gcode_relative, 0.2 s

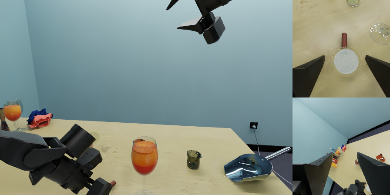R 276 -90 535, 71 67 -20, 31 -56 -77, 50. L 221 137 38, 51 -30 -80, -50 -87 0, 86. Camera -176 -57 413, 97 10 -20, 10 -100 0

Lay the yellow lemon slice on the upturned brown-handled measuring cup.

T1 G91 G1 X0.0 Y0.0 Z0.0 A0.0 B0.0 C0.0 S50.2
T2 G91 G1 X-14.1 Y7.8 Z20.3 A0.2 B0.2 C0.0 S86.0
